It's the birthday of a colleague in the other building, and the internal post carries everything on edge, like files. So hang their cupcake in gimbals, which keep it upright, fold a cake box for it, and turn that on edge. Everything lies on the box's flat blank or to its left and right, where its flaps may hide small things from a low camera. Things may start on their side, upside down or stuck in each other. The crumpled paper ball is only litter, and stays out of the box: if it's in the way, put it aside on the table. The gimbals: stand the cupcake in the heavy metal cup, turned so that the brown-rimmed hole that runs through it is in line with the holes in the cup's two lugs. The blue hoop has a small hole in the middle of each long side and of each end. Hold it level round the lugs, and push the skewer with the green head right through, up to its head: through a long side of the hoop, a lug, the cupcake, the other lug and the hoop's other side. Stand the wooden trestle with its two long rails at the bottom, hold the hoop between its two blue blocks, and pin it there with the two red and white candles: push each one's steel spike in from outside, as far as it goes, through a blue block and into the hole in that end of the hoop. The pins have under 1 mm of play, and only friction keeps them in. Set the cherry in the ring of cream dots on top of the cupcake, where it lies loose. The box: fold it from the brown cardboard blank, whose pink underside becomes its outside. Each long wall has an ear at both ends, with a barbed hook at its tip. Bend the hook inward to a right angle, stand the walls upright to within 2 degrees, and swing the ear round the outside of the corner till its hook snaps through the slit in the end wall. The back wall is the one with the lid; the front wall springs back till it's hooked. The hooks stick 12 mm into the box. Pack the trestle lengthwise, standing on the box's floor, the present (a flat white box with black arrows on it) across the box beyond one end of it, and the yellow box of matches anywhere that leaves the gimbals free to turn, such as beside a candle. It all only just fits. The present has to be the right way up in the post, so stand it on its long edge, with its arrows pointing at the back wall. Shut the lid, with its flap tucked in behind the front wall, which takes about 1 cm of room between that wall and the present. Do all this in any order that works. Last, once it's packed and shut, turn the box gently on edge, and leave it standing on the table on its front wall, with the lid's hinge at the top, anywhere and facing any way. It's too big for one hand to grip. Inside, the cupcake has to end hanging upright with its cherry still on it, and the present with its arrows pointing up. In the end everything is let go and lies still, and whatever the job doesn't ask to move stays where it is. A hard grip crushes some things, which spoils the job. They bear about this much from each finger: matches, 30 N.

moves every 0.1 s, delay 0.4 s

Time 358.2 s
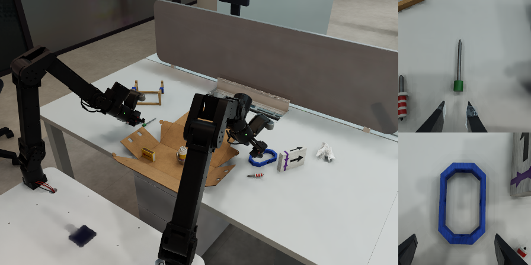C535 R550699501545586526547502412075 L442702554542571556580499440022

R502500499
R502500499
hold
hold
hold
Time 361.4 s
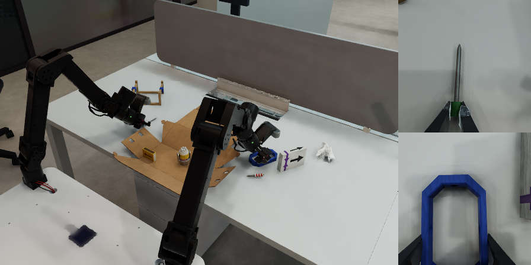C535 R557709503546585525545502411060 L446710560542571556580499440011

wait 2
R500479496500498500490 L501478497500501499490
R499458493500497500490 L501456493
R499450488501492499490 L505459480498505497490
R500456485502489498490 L506478468495508496490
R498468480500487499490 L504495460491510496490
R497479479499486500490 L505497460492510495490
R497483480500485499490 L508495461493509494490
R498486481501485499490 L508497460493509494490
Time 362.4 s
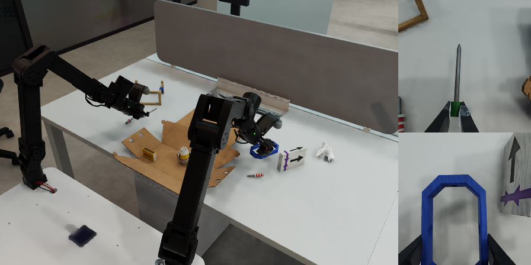C535 R556696500545585528550502413060 L447697556547570555578497437011

R498487483501485499490 L508498459493510494490
R498489483502484499490 L508498460493510494490
R498492483502484498490 L509497461494510493490
R498494483501484498490 L509497461494509493490
R498495484502484498490 L508498460493509493490
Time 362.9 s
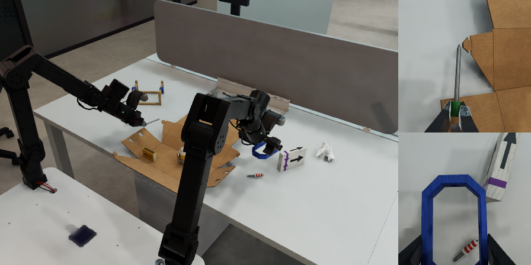C535 R555689489538586534565501424060 L449696539558571539567485428011

R497496483502484499490 L508497460493510493490
R498497482502485499490 L509497461493510493490
R497498483502484498490 L509497461494510493490
R497500483502484498490 L508497460493510493490
R497503483502484499490 L508496460493510493490
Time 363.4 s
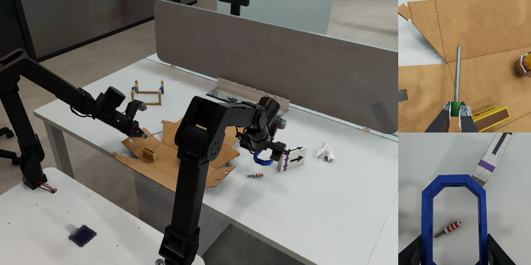C535 R554687478529586542581501442060 L453696518570569520552471420011

R497506483501484499490 L509496460493509493490
R497508483501484499490 L509496460493509493490
R497504491502489499490 L506496476495506495490
R496512490502489499490 L503496491498502497490
R496520487502487499490 L501498499
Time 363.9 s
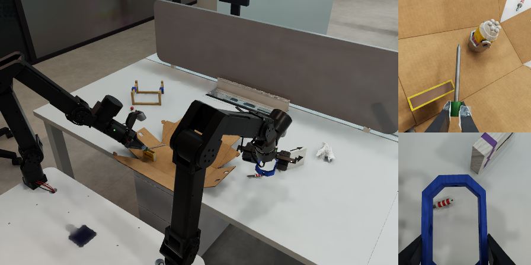C535 R554689467519586547592501461060 L456696499577563501535459416011

R497524485502486499490
R499514494503490499490
R498512498503492499490
R498513498503494499490
R498516496501494500490
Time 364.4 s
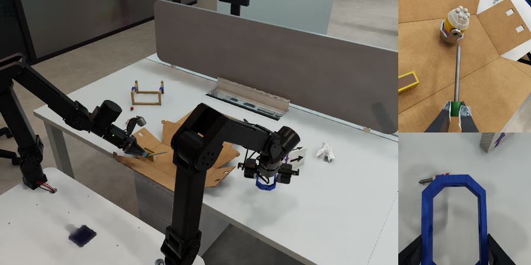C535 R552696459510586549597501478060 L457695491580560493528453416011

R499513498502495500490
R499509500502495500490
R498507500502496500490
R498505501502497500490
R498506501502498501490
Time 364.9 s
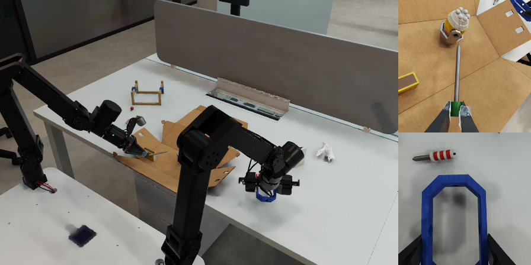C535 R552703455507586550599500486060 L458695491580559493528453416011

R498507502502498501490
R498507503
R498505503
R498502503
R497500503
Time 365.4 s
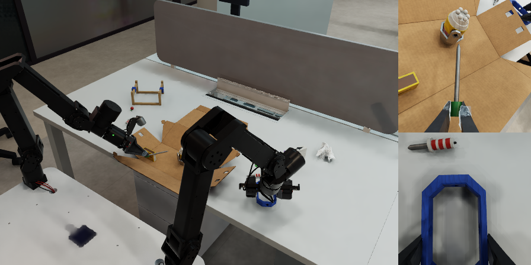C535 R552707454505586551599500490060 L458695491580559493528453416011

R497500502502499501518
R497500502502499501518
R498500502502499500513
hold
hold
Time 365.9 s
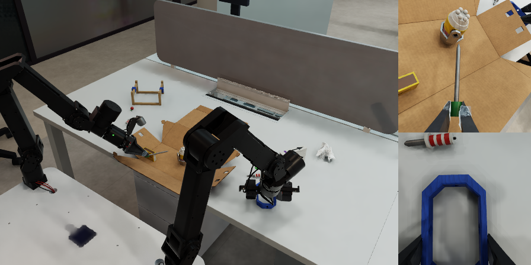C535 R552709454505586551600500490062 L458695491580559493528453416011

hold
hold
hold
hold
hold
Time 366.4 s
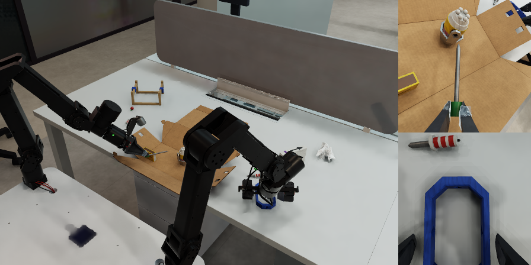C535 R552709455504585552600501491077 L458695491580559493528453416011

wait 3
R500499497506500500500
R500498494513500499500
R501497493516500499500
R501496495518499498500
R501495496517499498500
R501495496516499498500
R501495498512499498500
R500496497512499498500
R500498496513499498500
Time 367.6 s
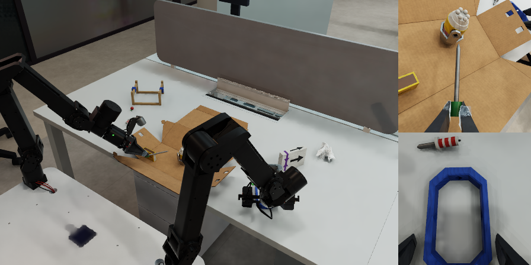C535 R551709451505573569600502490077 L458695491580559493528453416011

R500499496511499499500
R500499499506499499500
hold
hold
hold
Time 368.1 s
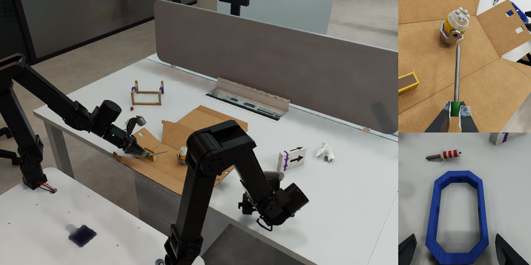C535 R551708448507557582600501491077 L458695491580559493528453416011

hold
hold
hold
hold
hold
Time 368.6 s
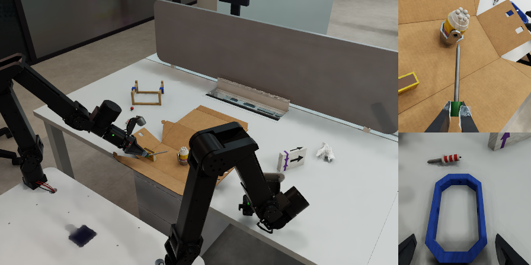C535 R551707448507554584600500491077 L458695491580559493528453416011

R501502502
R502504504
R502504505
R502501504
R502500502
R503500500
R502500500
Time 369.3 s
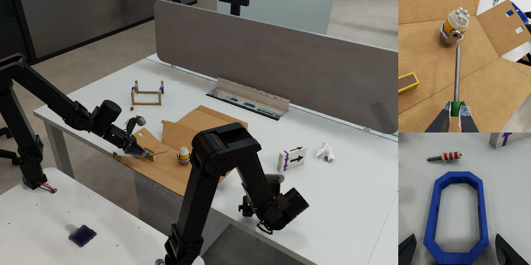C535 R551709448506554584600501492077 L458695491580559493528453416011

R502500500500501501473
R502500500500501501473
R501500500500501500484
R500500500500500500490
R501500500500500500490
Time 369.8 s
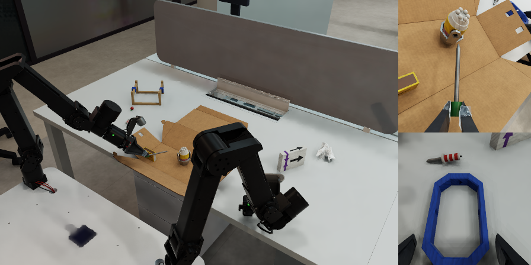C535 R552709449506553584600501492071 L458695491580559493528453416011

R501501500500500500490
R500501500
hold
hold
hold
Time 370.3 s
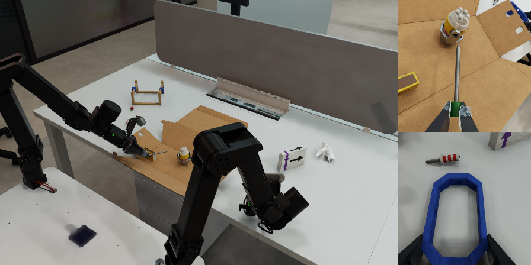C535 R552709449506553585600501492060 L458695491580559493528453416011

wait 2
R497478501
R495457503
R482453513500497500490
R467464520499495502490
R462480522499494503490
R467488520499495502490
R470493518499496501490
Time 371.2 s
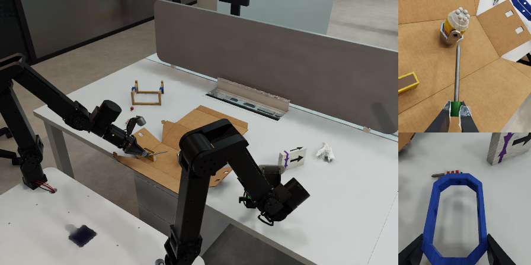C535 R551699451506552585600499493060 L458695491580559493528453416011

R471494519499497500490
R471496520500496500490
R472496521500496500490
R472496521501496500490
R472496522501497499490
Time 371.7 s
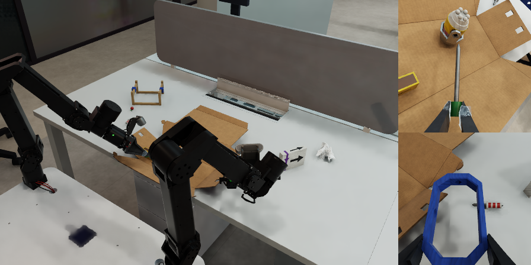C535 R534690461496553584600501504060 L458695491580559493528453416011

R473497522501497499490
R473496522501497499490
R472497522501496499490
R472497522501496500490
R473496523501497500490
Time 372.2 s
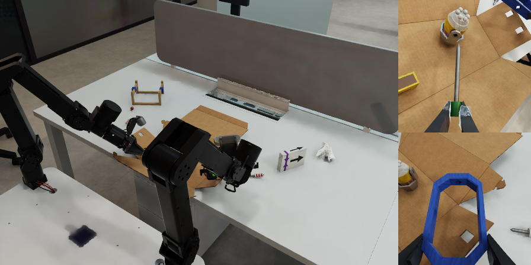C535 R518690471487554583599502514060 L458695491580559493528453416011

R474495524502497499490
R476495523502497499490
R486495516
R489495514502499499490
R489496513
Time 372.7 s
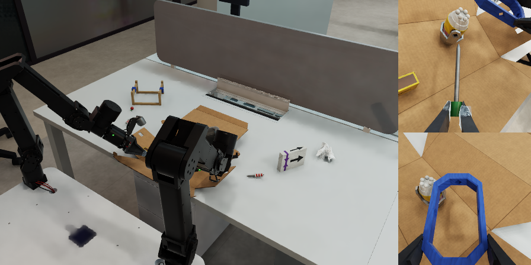C535 R504690480480554582597502522060 L458695491580559493528453416011

R488495513501499500490
R492495511501499500490
R494495509
R494497507
R495497507501500499490
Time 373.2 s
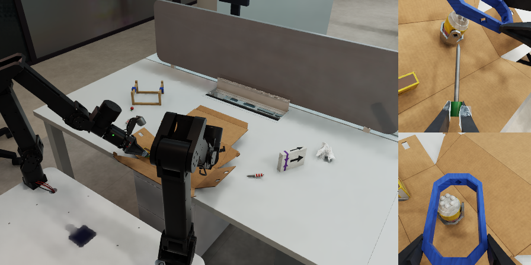C535 R495691487476554580596502528060 L458695491580559493528453416011

R496497507
R497496508
R497495508502500500490
R499495506
R501495504
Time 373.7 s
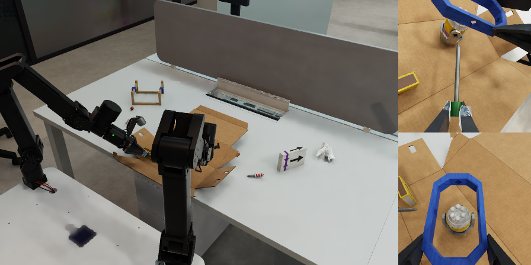C535 R490690490473555579595502531060 L458695491580559493528453416011

R501495504
R501495504
R501495504
R501494504
R501496502
R501498501
hold
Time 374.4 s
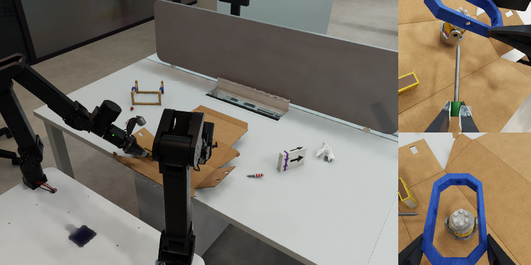C535 R489691491473555579595502531060 L458695491580559493528453416011

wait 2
R502502500499500502490
R503505500499500505490
R502508499498500508490
R501508499498499509490
R500506498498499506490
R500507498498499506490
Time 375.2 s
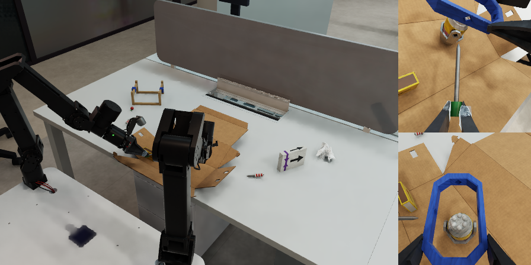C535 R489690492473554580595502531060 L458695491580559493528453416011

R500508499498499507490
R500506499498499506490
R499502499499499503490
hold
hold
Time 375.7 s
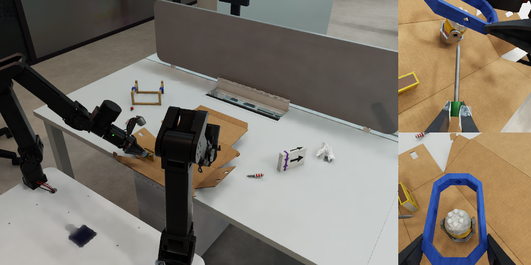C535 R490693492468552579594513530060 L458695491580559493528453416011

hold
R499501499
hold
hold
hold
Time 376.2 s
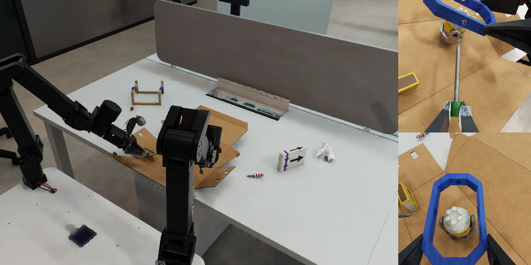C535 R491693492466552578594516530060 L458695491580559493528453416011

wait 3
R501504499
R501506499498500501490
R501506499
R500506500
R498503500
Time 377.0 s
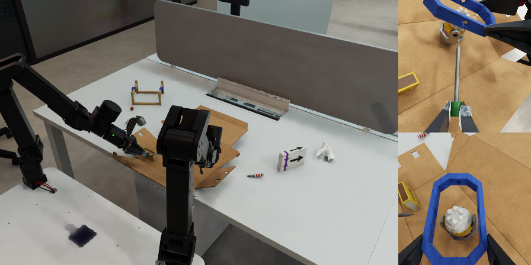C535 R490694492465552578594517531060 L458695491580559493528453416011

R497501499
R497499499
R497499499500499500490
R498499500502500496490
R498501500503500493490
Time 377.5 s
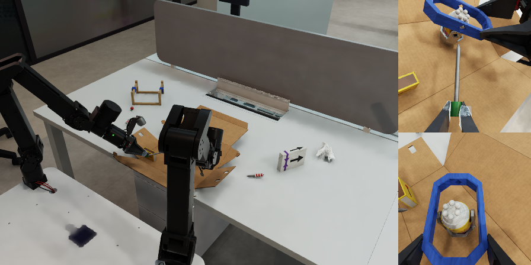C535 R491696492465553577594519530060 L458695491580559493528453416011

R500502500504501491490
R500502500505501491490
R500501501505501490490
R501500501505501490490
R502501501504501493490
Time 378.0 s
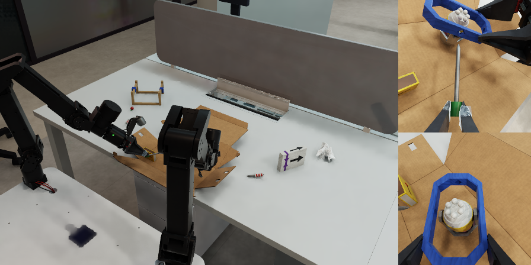C535 R490697491466554577594516530060 L458695491580559493528453416011

R502503501503500496490
R502504502502500498490
R502506501
R501503500
hold
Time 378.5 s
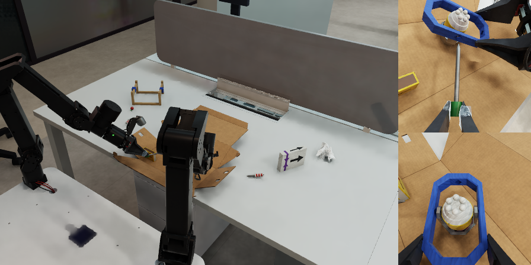C535 R489699491473553580595503530060 L458695491580559493528453416011

hold
hold
L501506500500501500490
L502510500
L502512500500502500490
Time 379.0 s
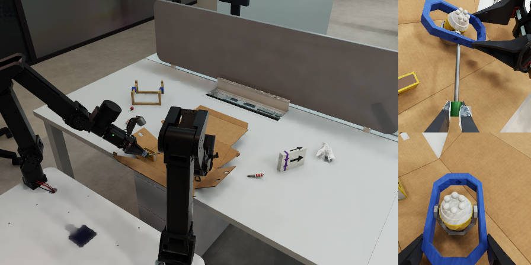C535 R489700491473553580595503531060 L458695491580559493528453416011

L502510500
L502508499
L502506499
L504503500
L506501501
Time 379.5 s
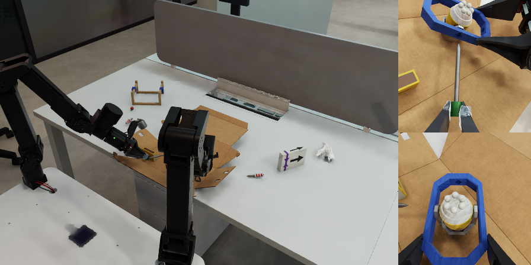C535 R489700491473553580595502531060 L458699491580559493527453416011

L507499502
L506499501
L503499500
hold
hold
